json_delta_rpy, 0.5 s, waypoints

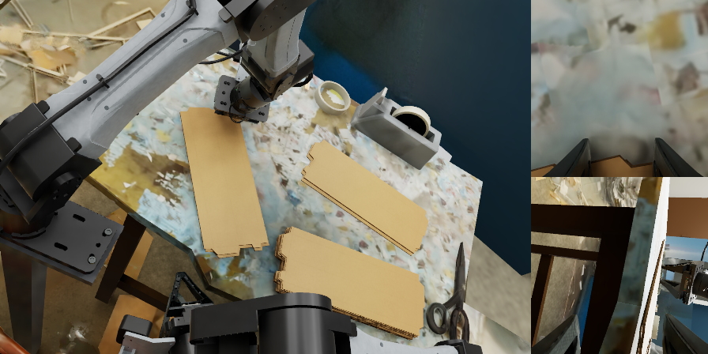R 53 53 -1, 83 46 -31, 26 17 95, 54. L 432 105 15, 39 15 -91, 31 -95 -2, 40. Camera -211 135 726, 59 -16 -79, 28 -88 39

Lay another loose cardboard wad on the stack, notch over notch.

{"right": {"position": {"x": -0.2, "y": 0.1, "z": -0.3}, "rotation": {"roll": -0.1, "pitch": 0.1, "yaw": 0.1}, "grip": 0.56}, "left": {"position": {"x": -50.4, "y": -27.6, "z": -1.0}, "rotation": {"roll": -2.3, "pitch": 5.6, "yaw": -8.0}}}
